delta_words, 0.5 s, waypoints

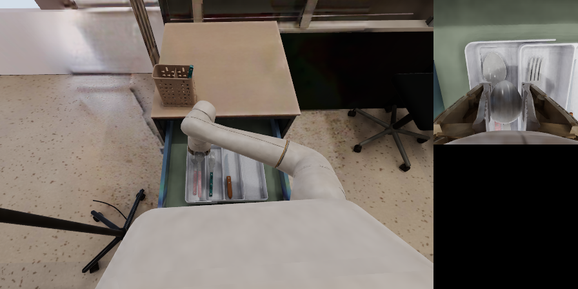R -74 801 378, -5 100 5, 100 5 -1, 36. Camera 1454, 0 89 46, 100 0 0

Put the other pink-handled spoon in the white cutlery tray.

R left 1 down 20 tipaway 0 close 36
